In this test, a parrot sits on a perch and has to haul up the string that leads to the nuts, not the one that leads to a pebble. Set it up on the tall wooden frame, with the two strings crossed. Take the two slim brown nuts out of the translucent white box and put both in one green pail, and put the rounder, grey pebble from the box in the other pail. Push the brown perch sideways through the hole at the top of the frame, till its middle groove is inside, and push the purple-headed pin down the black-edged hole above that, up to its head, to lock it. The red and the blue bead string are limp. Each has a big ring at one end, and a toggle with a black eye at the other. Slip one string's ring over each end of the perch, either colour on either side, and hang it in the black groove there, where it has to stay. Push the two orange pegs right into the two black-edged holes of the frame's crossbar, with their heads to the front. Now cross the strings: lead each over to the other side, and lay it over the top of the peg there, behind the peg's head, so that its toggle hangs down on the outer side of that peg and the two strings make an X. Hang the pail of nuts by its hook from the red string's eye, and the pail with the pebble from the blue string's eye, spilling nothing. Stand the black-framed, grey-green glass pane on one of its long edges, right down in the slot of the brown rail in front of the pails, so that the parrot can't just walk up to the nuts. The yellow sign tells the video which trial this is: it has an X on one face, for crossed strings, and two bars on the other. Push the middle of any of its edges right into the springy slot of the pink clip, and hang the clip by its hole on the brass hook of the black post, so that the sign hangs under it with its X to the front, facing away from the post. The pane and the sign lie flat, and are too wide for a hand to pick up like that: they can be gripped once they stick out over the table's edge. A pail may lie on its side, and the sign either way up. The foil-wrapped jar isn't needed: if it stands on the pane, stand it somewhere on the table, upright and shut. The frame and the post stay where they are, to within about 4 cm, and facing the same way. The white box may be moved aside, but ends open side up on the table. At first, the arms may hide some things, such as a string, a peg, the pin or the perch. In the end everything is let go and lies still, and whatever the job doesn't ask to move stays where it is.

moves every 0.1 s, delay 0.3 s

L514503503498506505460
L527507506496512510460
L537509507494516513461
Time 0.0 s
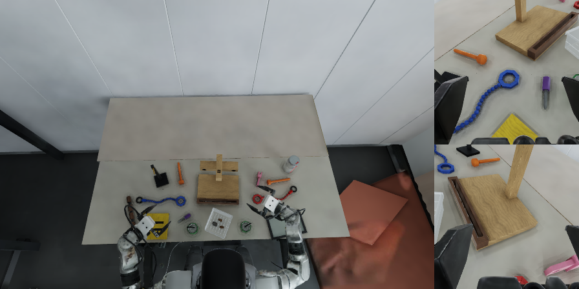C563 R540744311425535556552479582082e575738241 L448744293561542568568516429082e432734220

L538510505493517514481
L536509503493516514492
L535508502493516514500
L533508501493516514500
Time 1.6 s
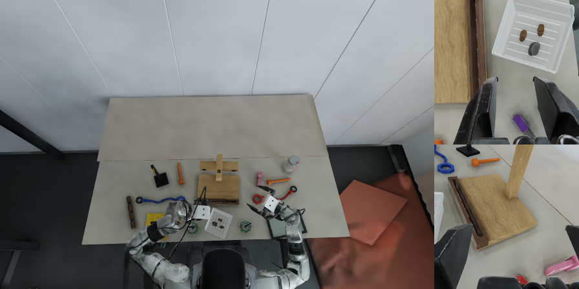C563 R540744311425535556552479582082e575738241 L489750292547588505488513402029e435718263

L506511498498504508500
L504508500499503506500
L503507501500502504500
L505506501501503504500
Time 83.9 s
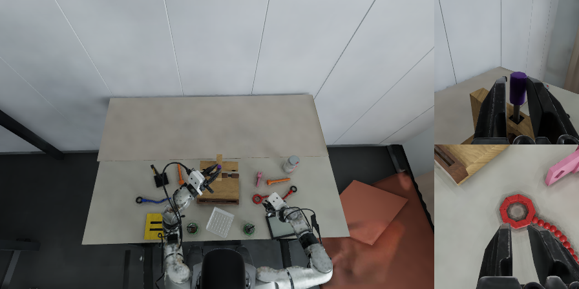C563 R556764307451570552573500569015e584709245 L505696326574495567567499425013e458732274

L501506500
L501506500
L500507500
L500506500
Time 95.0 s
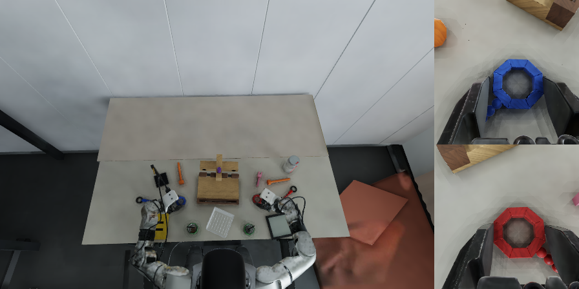C563 R550775313439570537551499586043e578721256 L461775312561571535552498414043e435736251

R497462505499501507490 L499467498499499495490
R493461511498501512490 L502469500499499490490
R490465518497502518490 L505472503498498484490
R492470521496503521490 L507476504498497480490
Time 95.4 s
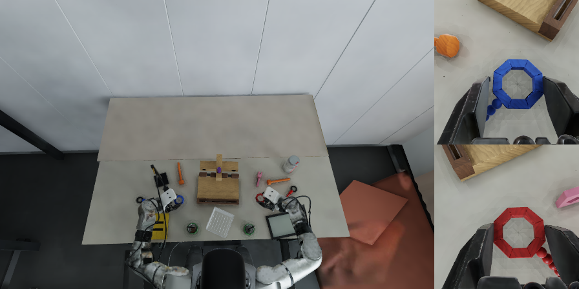C563 R552765313439570537551499586043e580716255 L460767311561571535552498414043e433732250

R492474520496504524490 L506480504497496477490
R495475519497505524490 L508481504497496476490
R495476516497505524490 L506479505497496476490
R494476514497505524490 L507478505497497476490
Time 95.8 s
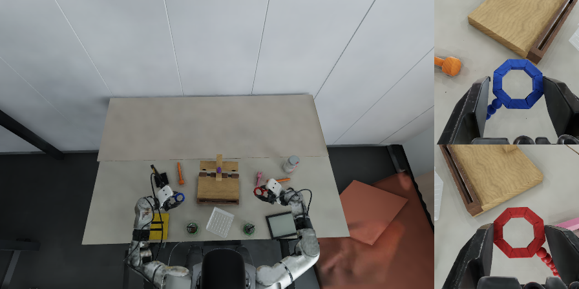C563 R548755318426558535550512586043e578715258 L462758312572560535551487415043e433731252

R493476512497505524490 L506478504497497476490
R492475510497505524490 L505478504497497476490
R491474508497504525490 L504477504497497476490
R490474506497504525490 L505476504497497476490
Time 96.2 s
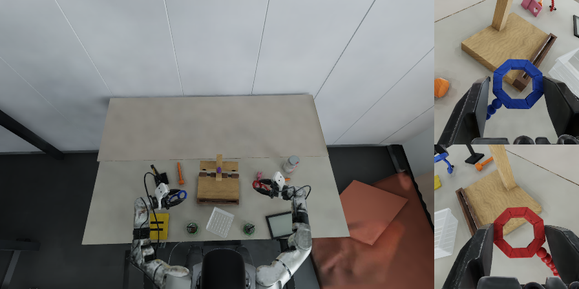C563 R546748323415538538549529582043e573718264 L466751314584540536549471418043e435733253

R488473504498504525490 L505475504496498476490
R488472501498503524490 L505474504497498475490
R485471499498503524490 L504473504497498475490
R485468499498503524490 L504473504497498475490
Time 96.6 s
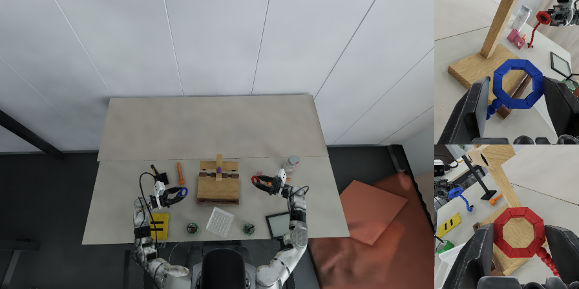C563 R543741326410515542544545578043e571720265 L468744315591518537541455421043e437735255

R484466497498503525490 L504471505497498476490
R484464496498503525490 L505471505497498476490e504504502
R484463494498503525490 L506469505496498476490
R483460492499503525490e499522486 L508467505497499476490
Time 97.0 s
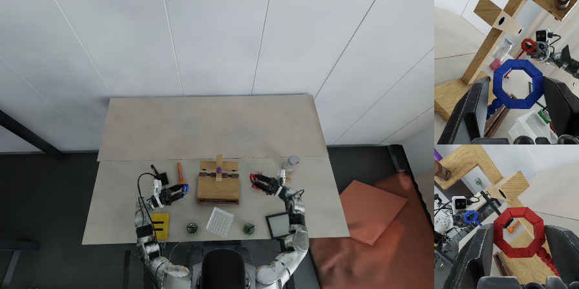C563 R539733326412492547534558574043e573723262 L470735317592494540529442424043e439737256

R483460491500503524490e495526487 L512465506497499476490
R484459490501502523490 L514461508498499476490
R489464492502502516490 L513466507498500481490
R492474493501501512490 L511474505499500487490
